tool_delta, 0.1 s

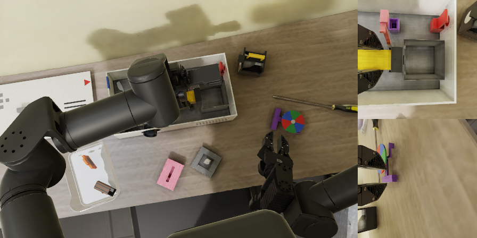R 286 936 101, 26 71 66, -93 0 36, 24. L 17 903 217, 23 97 4, 16 0 -99, 33. Camera 990, 0 99 17, 100 0 0

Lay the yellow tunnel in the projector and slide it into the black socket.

R500500500500500500499 L498500507500500500467
